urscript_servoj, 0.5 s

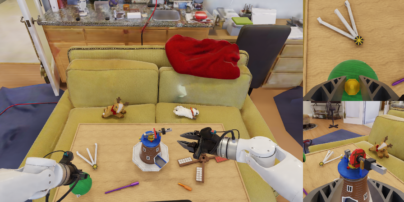R joints -84 -11 71 -109 63 8 36, 462 -147 295, 50 79 -34, 85 -53 0, 34. L joints -75 -23 102 -130 -119 19 26, 389 296 178, 48 -8 -88, -17 -99 0, 16. Camera -36 18 979, 73 -5 -68, -5 -100 2
servoj([-1.4746, -0.1890, 1.2306, -1.9001, 1.1062, 0.1341, 0.6218]) # right
rq_move(157) # right
servoj([-1.3062, -0.4052, 1.7869, -2.2607, -2.0723, 0.3394, 0.4456]) # left
rq_move(209) # left

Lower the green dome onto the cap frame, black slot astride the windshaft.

rq_move(155) # right
servoj([-1.2485, -0.6342, 1.3553, -2.2269, -2.4081, 0.4955, 0.4359]) # left
rq_move(255) # left
